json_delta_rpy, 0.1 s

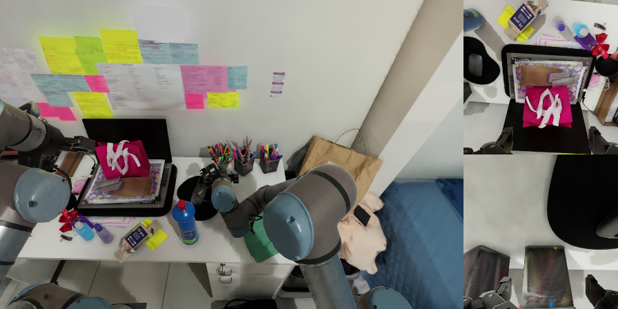R 559 51 74, 80 3 -60, -3 100 1, 87. L 377 453 434, 50 1 -87, -4 100 -1, 87. Camera -97 45 947, 66 -4 -75, -4 -100 2

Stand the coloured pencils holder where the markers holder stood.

{"right": {"position": {"x": 0.5, "y": -0.2, "z": -0.2}, "grip": 1.00}}
